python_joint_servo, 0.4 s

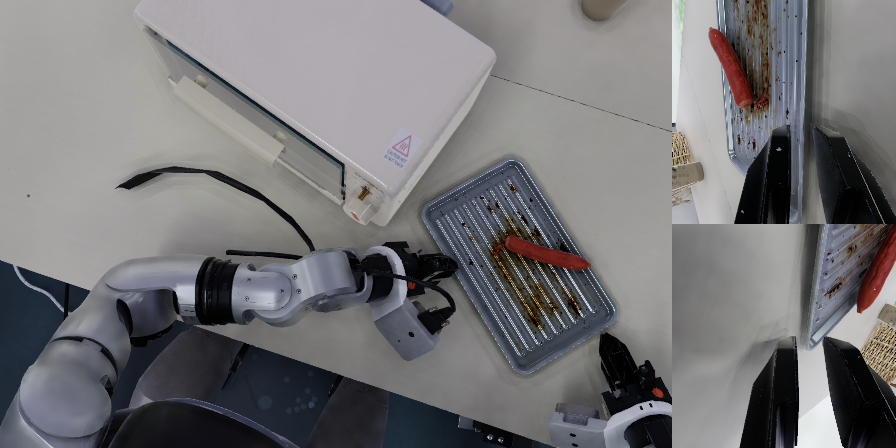R joints 4 -65 -19 25 -70 -62 -9, 250 -316 20, 70 37 -61, 41 49 77, 15. L joints -45 13 -58 -5 48 21 -45, 269 -125 20, 41 -67 -61, -47 42 -78, 13. Camera 127 -47 822, 18 7 -98, 35 -94 0
right.servo_j([0.065, -1.133, -0.335, 0.429, -1.226, -1.088, -0.161])
right.gripper.move(0.015)
left.servo_j([-0.787, 0.234, -1.010, -0.094, 0.835, 0.366, -0.783])
left.gripper.move(0.013)

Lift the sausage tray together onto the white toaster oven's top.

right.servo_j([-0.006, -1.106, -0.280, 0.442, -1.218, -1.091, -0.115])
right.gripper.move(0.014)
left.servo_j([-0.815, 0.207, -1.000, -0.011, 0.804, 0.332, -0.758])
left.gripper.move(0.014)
